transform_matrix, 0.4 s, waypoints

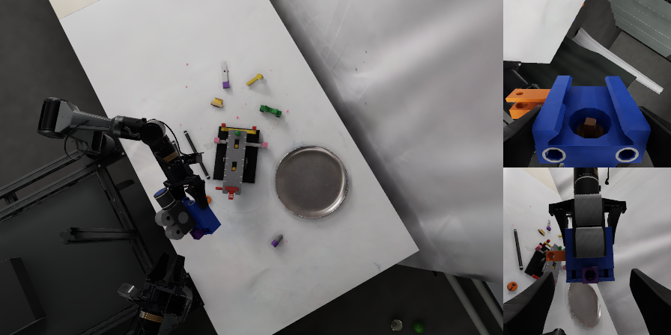R 97 -182 377, 69 70 -18, 54 -33 77, 75. L 212 -77 342, -1 -92 -39, 53 -34 78, 88. Camera 310 -223 1442, 8 14 -99, 88 -48 0
right matrix: -0.477 0.541 0.693 0.097 0.634 -0.334 0.698 -0.182 0.609 0.772 -0.184 0.377; gripper: 0.075
left matrix: 0.845 0.534 -0.006 0.212 0.206 -0.336 -0.919 -0.077 -0.493 0.776 -0.394 0.342; gripper: 0.088

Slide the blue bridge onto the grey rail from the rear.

right matrix: -0.478 0.535 0.697 0.097 0.636 -0.336 0.695 -0.182 0.606 0.775 -0.179 0.377; gripper: 0.076
left matrix: 0.847 0.532 -0.007 0.207 0.178 -0.296 -0.939 -0.076 -0.502 0.793 -0.345 0.364; gripper: 0.074
